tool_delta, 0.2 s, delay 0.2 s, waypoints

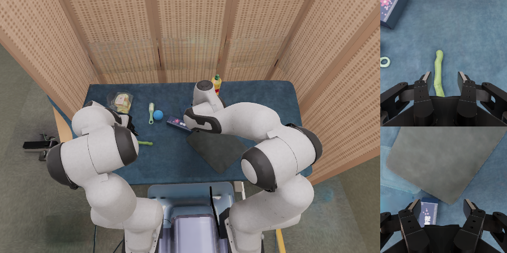R 74 1011 572, 0 100 0, -27 0 -96, 66. L -280 1070 515, 44 90 -1, -5 1 -100, 42. Camera 1176, 2 87 48, 100 -2 0

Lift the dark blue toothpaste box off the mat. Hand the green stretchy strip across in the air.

R388454569499500505501 L472482526497507503499
